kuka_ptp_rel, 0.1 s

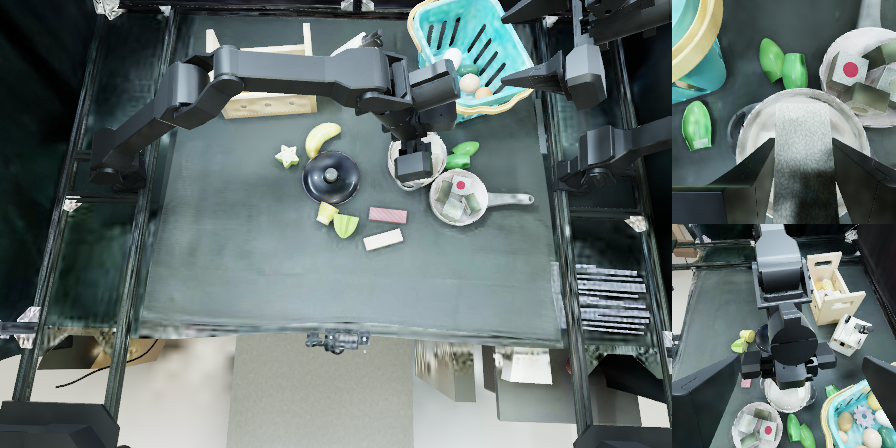R joints 0 63 88 -65 -1 0, 34 -185 365, 8 76 -64, 99 -12 -1, 86. L joints -6 141 130 -49 0 3, 39 -134 96, 4 -50 -86, -100 -2 -3, 31. Camera -294 29 766, 25 0 -97, 0 -100 0

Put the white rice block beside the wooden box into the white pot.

L: PTP_REL {A1 0.05, A2 0.66, A3 0.48, A4 -0.05, A5 0.16, A6 0.39}
L: GRIP(0.0)
